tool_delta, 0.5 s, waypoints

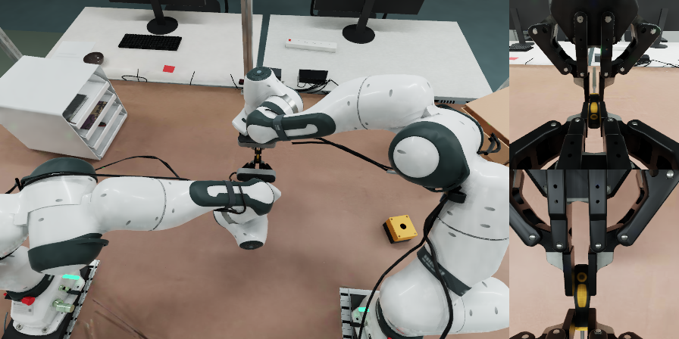R 10 836 619, 0 100 1, -100 0 7, 15. L 8 840 578, 6 21 98, 100 0 -6, 15. Camera 989, 0 84 54, 100 0 0

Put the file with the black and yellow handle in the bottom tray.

R500501499499501499535 L494500502500499501485
